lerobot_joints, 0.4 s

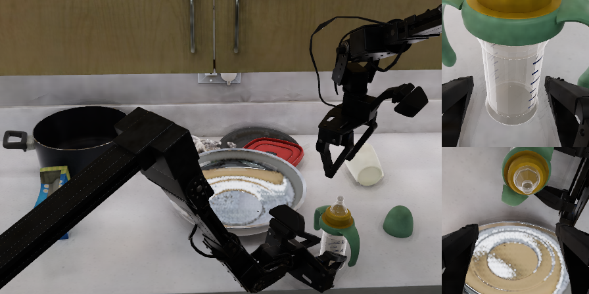R joints 11 21 5 0 62 141, 436 -211 217, 0 0 -100, -76 65 -1, 65. L joints -48 70 -10 9 -49 -3, 416 -205 36, 56 -79 -23, -82 -58 0, 61. Camera -293 24 670, 87 -3 -49, -3 -100 0
{"right_j1.pos": 10.9, "right_j2.pos": 21.4, "right_j3.pos": 5.1, "right_j4.pos": -0.4, "right_j5.pos": 62.3, "right_j6.pos": 140.5, "right_grip.pos": 100, "left_j1.pos": -47.8, "left_j2.pos": 69.6, "left_j3.pos": -9.6, "left_j4.pos": 9.0, "left_j5.pos": -48.6, "left_j6.pos": -2.5, "left_grip.pos": 94}

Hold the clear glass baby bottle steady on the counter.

{"right_j1.pos": 11.2, "right_j2.pos": 21.4, "right_j3.pos": 6.2, "right_j4.pos": -0.1, "right_j5.pos": 62.1, "right_j6.pos": 163.4, "right_grip.pos": 100, "left_j1.pos": -48.0, "left_j2.pos": 71.5, "left_j3.pos": -12.9, "left_j4.pos": 9.2, "left_j5.pos": -46.0, "left_j6.pos": -2.9, "left_grip.pos": 92}
